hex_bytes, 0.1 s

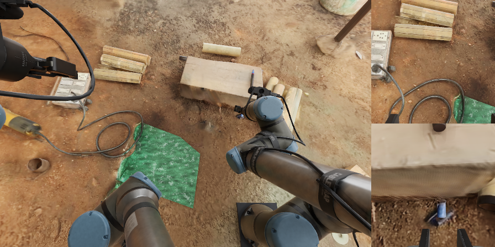R 293 706 377, 16 89 44, 95 -2 -30, 30. L -320 336 286, -1 88 48, 100 1 0, 87. Camera 818, 0 91 41, 100 0 0

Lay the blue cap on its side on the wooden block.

7F87F9842800800800A86800800800800800800008
